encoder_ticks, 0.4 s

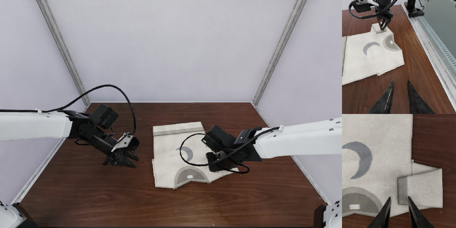R joints 50 96 51 -27 15 39, 251 -172 38, 39 6 -92, 15 -99 0, 32. L joints -31 91 53 -34 47 64, 207 135 117, -18 -74 -65, -97 23 1, 26. Camera -79 6 575, 77 0 -63, 0 -100 0
2616,3136,2631,1738,2215,2491,32,1699,3079,2654,1663,2584,2776,26

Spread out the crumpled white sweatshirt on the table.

2608,3165,2617,1779,2208,2484,25,1699,3079,2654,1663,2584,2776,26
